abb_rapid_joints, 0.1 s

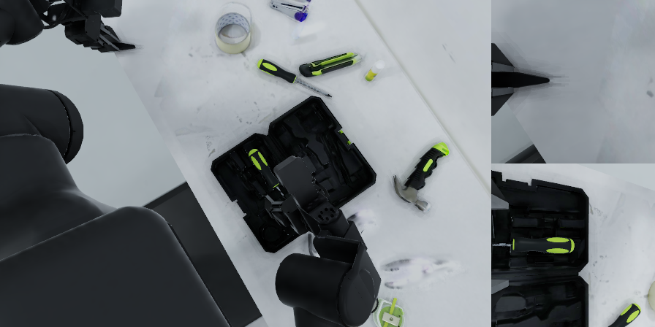R joints -23 -27 62 -125 20 65 61, 273 44 101, -4 51 -86, 100 8 0, 72. L joints 58 37 40 -98 0 18 -54, 105 571 17, 25 -15 -95, -52 -85 0, 16. Camera 167 25 859, 8 14 -99, 86 -51 0
T_ROB_R: MoveAbsJ [-23.2,-27.2,61.8,-125.3,20.4,64.8,60.8], vmax, fine, tool0;
T_ROB_R: g_MoveTo 71.6;
T_ROB_L: MoveAbsJ [57.5,36.8,40.2,-98.2,0.3,17.8,-53.9], vmax, fine, tool0;
T_ROB_L: g_MoveTo 16.3;

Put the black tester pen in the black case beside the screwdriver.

T_ROB_R: MoveAbsJ [-24.1,-28.9,61.9,-125.5,20.2,63.9,62.0], vmax, fine, tool0;
T_ROB_R: g_MoveTo 73.0;
T_ROB_L: MoveAbsJ [58.2,36.7,41.1,-99.4,0.5,18.4,-54.3], vmax, fine, tool0;
T_ROB_L: g_MoveTo 0.0;
